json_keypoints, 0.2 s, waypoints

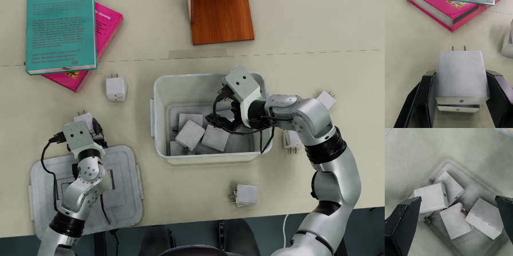R 344 -67 142, 38 59 -71, 65 -72 -25, 73. L 351 248 39, 85 24 -46, 28 -96 1, 41. Camera 78 7 918, 28 -1 -96, -5 -100 0
{"right": {"points": [298.5, -137.6, 228.0, 313.5, -33.7, 153.7, 374.1, -100.0, 131.0]}, "left": {"points": [249.1, 219.8, 94.6, 359.9, 219.4, 39.3, 343.1, 277.6, 38.4]}}

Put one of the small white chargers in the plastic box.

{"right": {"points": [294.9, -163.2, 243.7, 325.5, -60.1, 172.8, 378.4, -133.7, 150.2]}, "left": {"points": [251.3, 214.0, 115.4, 359.5, 214.9, 58.4, 348.6, 260.8, 57.9]}}
